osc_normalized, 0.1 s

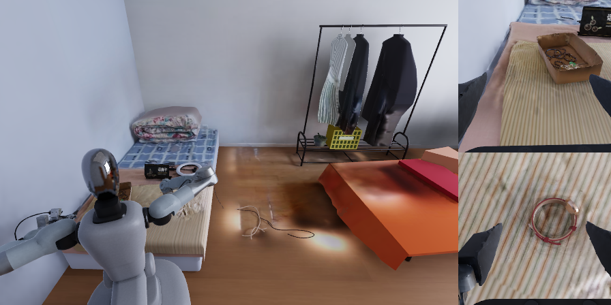R 526 -258 57, 47 3 -88, 6 -100 0, 77. L 424 342 248, 93 -23 -28, -24 -97 -2, 92. Camera -924 -256 1275, 82 -29 -49, -33 -94 0

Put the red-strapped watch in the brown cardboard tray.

[-0.007, -0.018, -0.005, -0.002, 0.002, -0.008, -0.70, 0.000, 0.000, 0.000, 0.000, 0.000, 0.000, -1.00]
